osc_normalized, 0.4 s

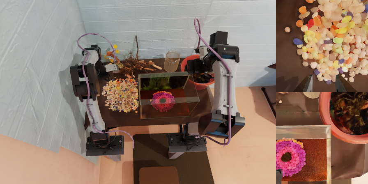R 274 -270 310, 44 1 -90, 2 -100 0, 90. L 398 227 98, 3 -21 -98, -96 -28 3, 23. Camera -194 33 917, 50 0 -86, -4 -100 -2

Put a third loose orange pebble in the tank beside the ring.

[0.000, 0.000, 0.000, 0.000, 0.000, 0.000, -1.00, 0.038, 0.038, -0.283, -0.015, 0.011, 0.015, 0.47]
